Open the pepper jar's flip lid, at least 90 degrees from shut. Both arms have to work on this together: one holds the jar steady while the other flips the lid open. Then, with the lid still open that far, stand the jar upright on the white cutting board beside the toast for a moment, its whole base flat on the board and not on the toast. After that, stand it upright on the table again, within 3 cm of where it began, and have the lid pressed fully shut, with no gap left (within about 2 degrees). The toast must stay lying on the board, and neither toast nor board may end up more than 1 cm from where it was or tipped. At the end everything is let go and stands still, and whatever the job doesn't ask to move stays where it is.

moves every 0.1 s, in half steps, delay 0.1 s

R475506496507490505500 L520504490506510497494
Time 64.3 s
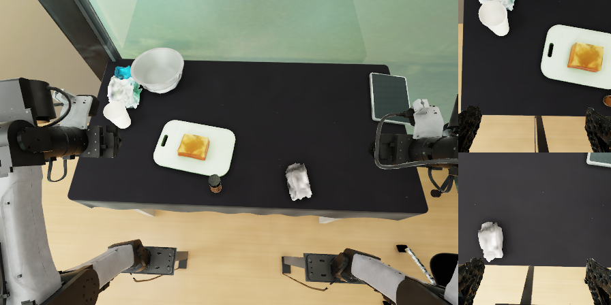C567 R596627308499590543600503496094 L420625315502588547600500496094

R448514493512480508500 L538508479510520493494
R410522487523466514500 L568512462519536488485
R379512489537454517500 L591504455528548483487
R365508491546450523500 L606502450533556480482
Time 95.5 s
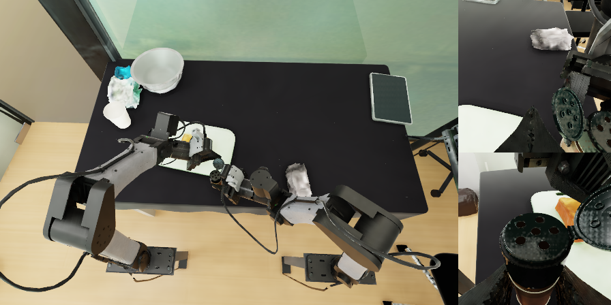C567 R485682306412532534537501593037 L491670321591541498500496400000

R504532483499494496490 L503516503507498505500
R504530483499494496490 L501516501506498503500
R504532483499496496490 L500518500504498504500
R504530483499496496490 L500518500
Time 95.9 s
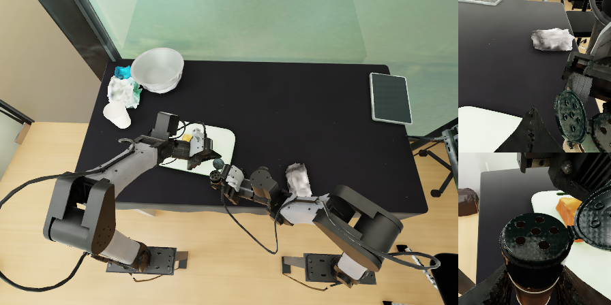C567 R485682306412532534536501593037 L491670321591541499500497400000

R504532483499496496490 L499516501
R504532483499496496490 L499516501
R504530483499496496490 L500516500
R504532483499496496490 L500516500
R504530483499496496490 L499516501
R504530483499496496490 L500516500
R504532483499496496490 L500516500
R504532483499496496490 L499516501
R504532483499496496490 L499516501
R504530483499496496490 L500516500
R504530483499496496490 L500516500
R504528483499496496490 L499516501
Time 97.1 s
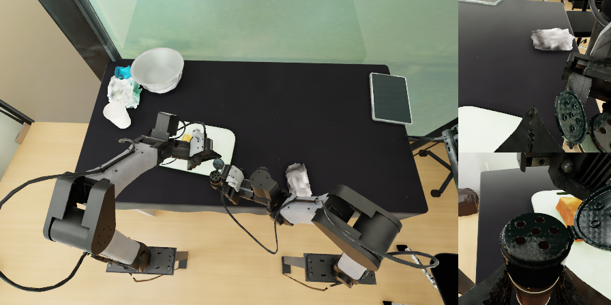C567 R485682306412532534536501593037 L491670321591541499500497400000

R502522485 L500516500
R502522485 L500516500
R502522485 L500516500
R502528485 L499516501
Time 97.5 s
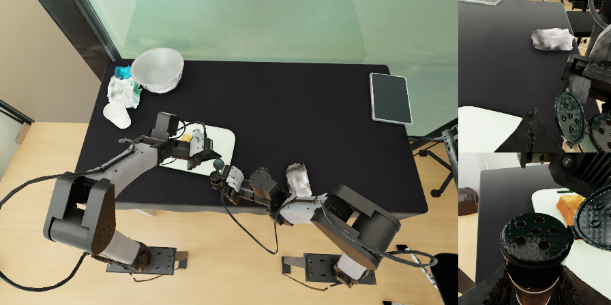C567 R485683306412532534536501593037 L491670321591541499500497400000

R502530487 L499516501
R501528489 L500514500
R501530489 L500512500
R502528487 L500512500
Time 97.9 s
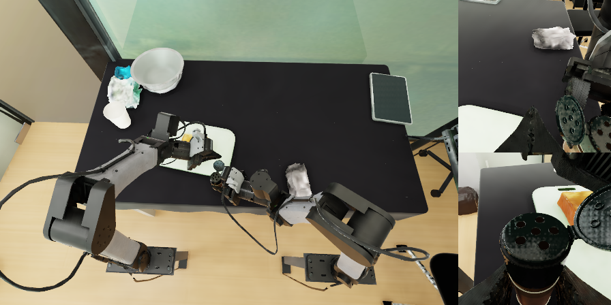C567 R485685306411531534536501593037 L491671321591541499500498400000

R503530486497496494490 L500512500
R506530486496496493490 L500512500
R506530486496496493490 L500512500
R506530486496496493490 L500512500
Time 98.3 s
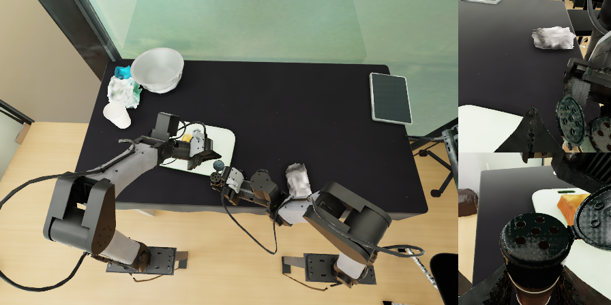C567 R485685306411530534536500593037 L491671321591541499500498400000

R506530486496496493490 L500512500
R506530486496498493490 L500510500
R506530486495498491490 L500506500
R506530486495498491490 L500504500
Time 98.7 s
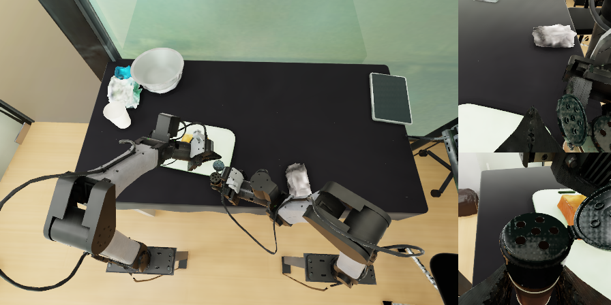C567 R485685306411530534536500593037 L491672321591542500501499400000

R506530486495498491490
R506530486495498491490
R506530486495498491490
R506530486493498493490
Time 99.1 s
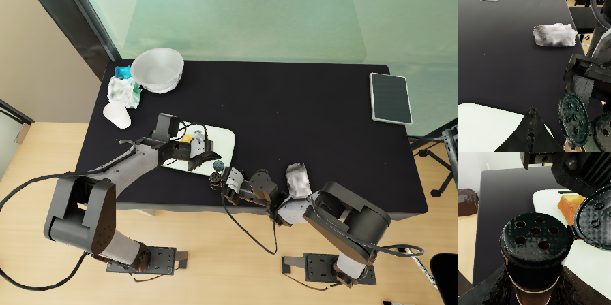C567 R485685306411530534535499593037 L491672321591543500501499400000

R508530488493498493490
R508528490493498493490
R508530490493498493490
R508530490493498493490
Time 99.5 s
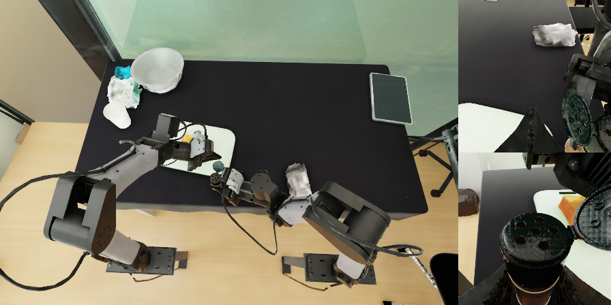C567 R485685305411529534535499594037 L491672321591543500501499400000

R506528492493498493490
R506528492492498491490
R506530492492500491490
R506530492492500491490
R506528492492498491490
R506530492492500491490
R506530492492500491490
R506530492492500491490
R506530492492500491490 L495500483486502497500
R506530492492500491490 L492498464472506493500
R506528492492500491490 L492480459471508486500
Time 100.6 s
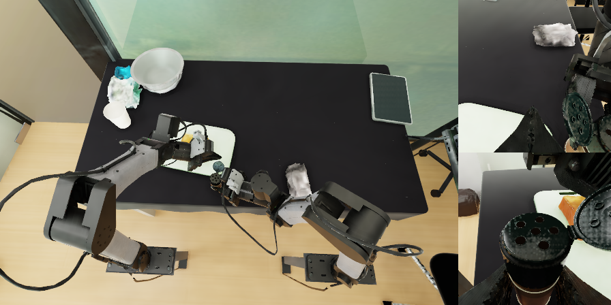C567 R485685305410529534535499594037 L491672321591542500500498400000

R506528492492500491490 L492462461475508479500
R507528493492500491490 L493448463478506482500
R507528493492500491490 L487440465478504485500
R507528493492500491490 L483442461472500493500
